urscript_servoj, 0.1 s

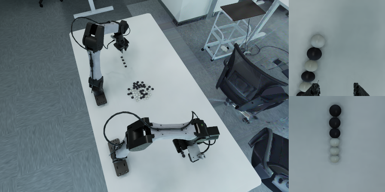R joints -14 113 96 -74 0 75, 358 -321 123, -1 0 -100, -100 0 1, 93. L joints 45 111 81 -52 0 -63, 276 502 69, 10 9 -99, 95 28 12, 31. Camera 88 -423 994, 18 46 -87, 93 -37 0
servoj([-0.2525, 1.9649, 1.6815, -1.2984, 0.0046, 1.3139]) # right
rq_move(2) # right
servoj([0.7770, 1.9294, 1.4092, -0.9134, 0.0015, -1.0912]) # left
rq_move(170) # left

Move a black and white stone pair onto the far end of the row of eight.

rq_move(0) # right
servoj([0.7883, 1.9589, 1.3866, -0.8980, 0.0011, -1.0702]) # left
